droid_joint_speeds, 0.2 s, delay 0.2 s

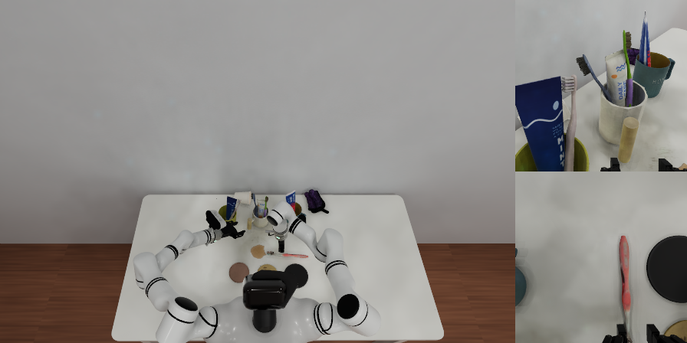R joints 73 112 -118 -46 51 92 145, 365 -98 103, -1 -11 -99, -99 12 -1, 26. L joints -39 -86 146 60 34 22 -94, 460 100 107, 46 -58 -67, -79 -62 0, 49. Camera -162 41 1469, 57 -2 -82, -3 -100 1

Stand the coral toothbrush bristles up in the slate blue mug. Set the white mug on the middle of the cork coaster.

[-0.10, 0.11, -0.07, 0.25, -0.07, -0.28, -0.14, 0.56, -0.16, -0.25, -0.04, -0.37, -0.01, 0.08, 0.04, 0.20]
